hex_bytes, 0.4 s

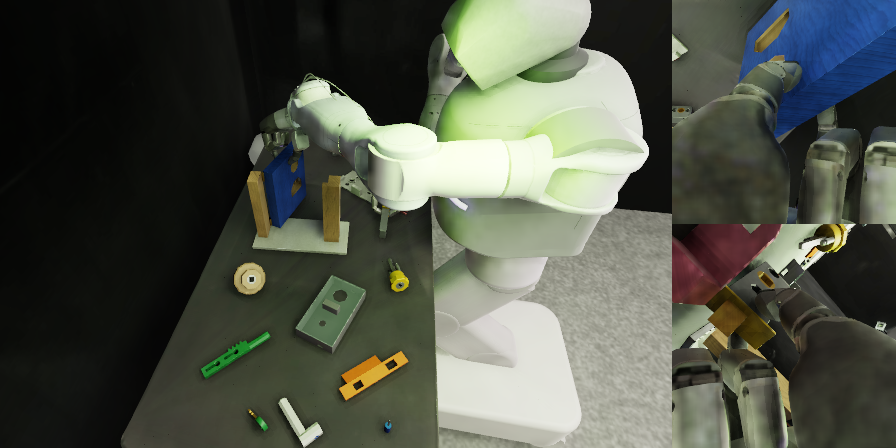R 144 792 816, -21 59 -78, 96 -1 -27, 18, tips -48 -78 196, -46 -103 196, -29 -73 101, -9 -76 96, 11 -84 87. L -140 623 847, -14 98 -12, -90 -8 42, 26, tips -44 79 195, -45 115 195, -23 80 98, -2 81 92, 15 86 84. Camera 826, 0 72 70, 100 0 0

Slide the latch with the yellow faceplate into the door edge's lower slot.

70F8047508057FA7F6FFF800800800800800800800800800800800800800800800800800800800800800FFF800800800800800800800800800800800800800800800
